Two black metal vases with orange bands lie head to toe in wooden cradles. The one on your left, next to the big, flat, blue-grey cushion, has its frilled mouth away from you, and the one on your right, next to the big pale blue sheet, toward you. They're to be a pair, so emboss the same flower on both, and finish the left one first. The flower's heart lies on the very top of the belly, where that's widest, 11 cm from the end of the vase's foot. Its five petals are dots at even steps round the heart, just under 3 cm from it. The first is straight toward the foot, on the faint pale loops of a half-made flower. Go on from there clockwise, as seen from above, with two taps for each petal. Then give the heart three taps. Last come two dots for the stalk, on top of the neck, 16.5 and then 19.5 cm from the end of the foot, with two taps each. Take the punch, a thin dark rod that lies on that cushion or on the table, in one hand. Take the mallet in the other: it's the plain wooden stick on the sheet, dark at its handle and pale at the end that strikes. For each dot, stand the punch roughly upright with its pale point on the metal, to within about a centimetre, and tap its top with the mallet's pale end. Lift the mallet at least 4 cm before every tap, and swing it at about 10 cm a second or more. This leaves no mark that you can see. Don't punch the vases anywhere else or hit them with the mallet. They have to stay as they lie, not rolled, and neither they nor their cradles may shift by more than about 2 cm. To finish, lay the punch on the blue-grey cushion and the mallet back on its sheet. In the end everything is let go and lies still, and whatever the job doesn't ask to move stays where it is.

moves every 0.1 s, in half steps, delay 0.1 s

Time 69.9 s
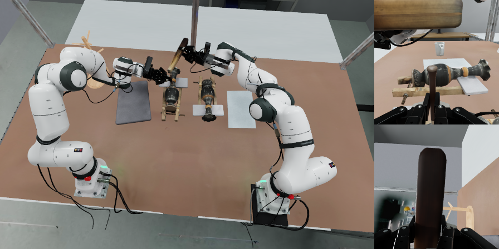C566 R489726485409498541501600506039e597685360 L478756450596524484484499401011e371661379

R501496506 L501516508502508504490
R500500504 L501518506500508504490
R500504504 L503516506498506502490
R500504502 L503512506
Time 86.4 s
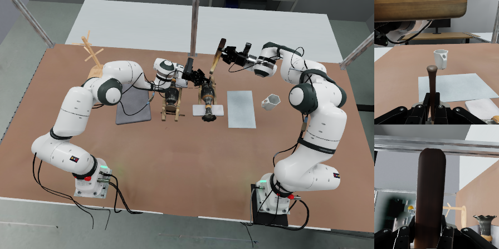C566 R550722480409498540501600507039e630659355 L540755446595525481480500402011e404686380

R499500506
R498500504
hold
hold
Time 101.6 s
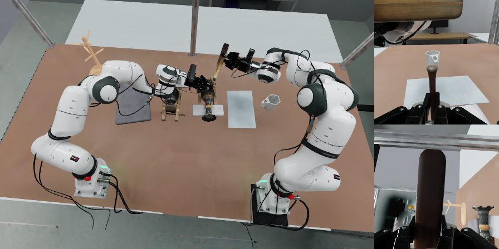C566 R554722469409497542500600507039e632651349 L544755433595525481480500402011e403680378

L500508500
L500512500
L500514498
L500518498
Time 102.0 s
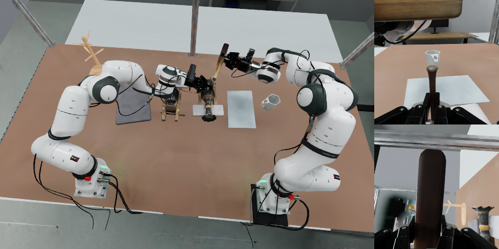C566 R554722469409497542500600507039e632651349 L544755434595526481481500402011e403680378

L500518498
L498522498
L498526498
L498530498
L496534496
L496538496
L500500500
hold
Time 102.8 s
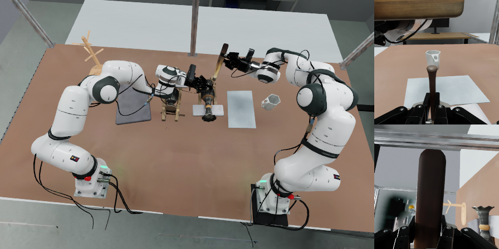C566 R553722469409497541500600508039e632652349 L544756434595525481481499402011e403680379

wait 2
R498540500
R492582503
R492622503
R494646505
R497562508
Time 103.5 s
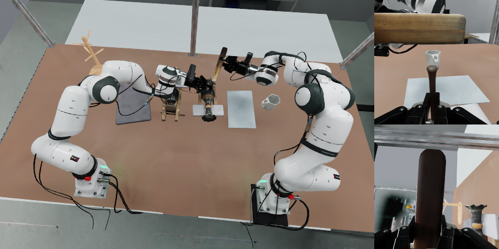C566 R553732468409499541502600507039e632655352 L544756434595525481481499402011e403680379

R497468512
R501398510
R503356506
R500428496497500494490
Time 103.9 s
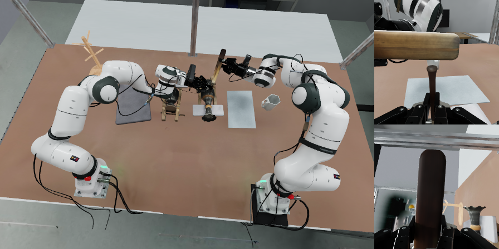C566 R552734470409495541498600509039e633659355 L544756434595525481481499402011e403680379

R501520490494500495490
R500612482492500495490
R500668482492500497490
R501592490
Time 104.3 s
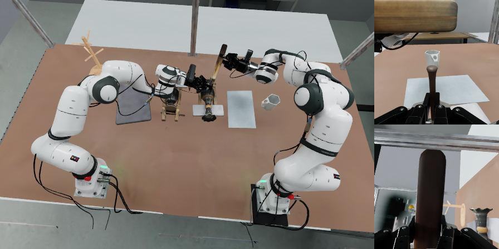C566 R552728470409497542500600508039e632655352 L543755434595526481480500402011e403680379

R500494496
R498398502 L502484502
R500352500 L502468502
R497380494 L498452500
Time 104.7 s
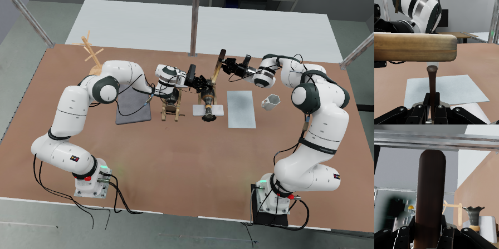C566 R552731471409495542499600509039e632658354 L544755434595525481480500402011e402680379

R497428486495500494490 L496442498
R482480479494500495490 L474456496
R468512477492498497490 L453474492
R460528481492498497490 L445512487499500506490
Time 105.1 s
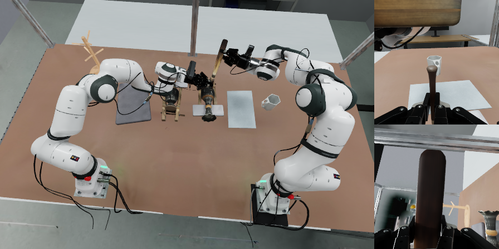C566 R551717471409495541499599510039e631651349 L543749435595524482481501402011e401678378

R459530488494500497490 L444540483
R471528494494502499490 L460542479
R484524499 L476534478
R496518504 L488518483
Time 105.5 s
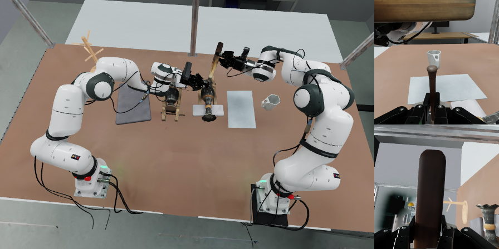C566 R545720469408497539501600508039e629651349 L537754435595526481481499402011e398676379

R503514506 L497506486
R503510508 L497502490
R503508508 L497500492
R503506508 L497500492
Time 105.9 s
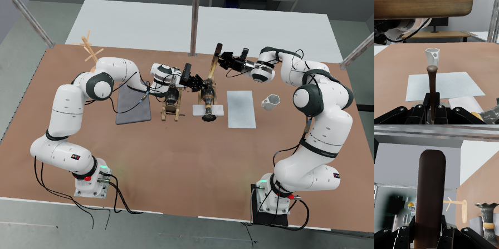C566 R544721468408498539501600507039e629652350 L536755435594527481480499402011e397676380

R503506508 L497500492
R502506504 L497500492
R500504502 L497498494
L498494498
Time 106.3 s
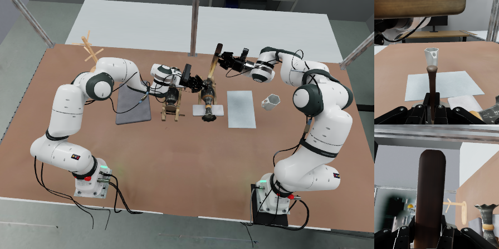C566 R544722469409498541501600507039e629652350 L536756434594527481480500402011e397676380

L498496498
L498496498
L498496498
L498496500
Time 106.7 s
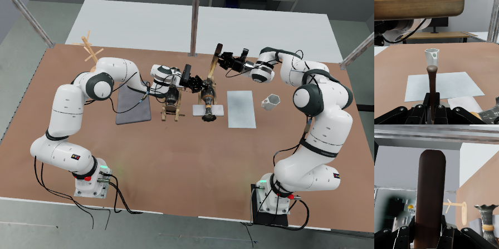C566 R545722469409498541500600507039e629652350 L536755433595526481481500402011e397676380

L496496502
hold
hold
hold
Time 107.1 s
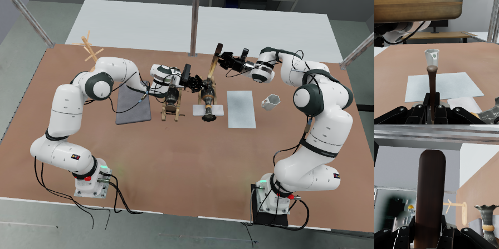C566 R545722469409498541500600507039e629652350 L536755433595526481481500402011e397675379

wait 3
L502506500
L504510500
L504514502
L506516501
L506518501
